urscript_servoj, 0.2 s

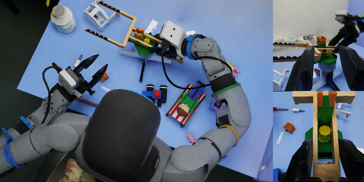R joints -68 -36 50 15 44 24 52, 314 41 160, 1 85 -52, 100 -1 0, 33. L joints 56 52 9 -48 -38 -31 -4, 186 149 229, 89 -43 16, -44 -90 0, 32. Camera -14 -32 1008, 20 8 -98, 36 -93 0
servoj([-1.1883, -0.6274, 0.8738, 0.2659, 0.7640, 0.4181, 0.9116]) # right
rq_move(154) # right
servoj([0.9738, 0.9161, 0.1494, -0.8310, -0.6549, -0.5399, -0.0774]) # left
rq_move(154) # left

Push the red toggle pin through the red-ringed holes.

servoj([-1.1791, -0.6183, 0.8777, 0.2718, 0.7568, 0.4050, 0.9044]) # right
rq_move(255) # right
rq_move(151) # left
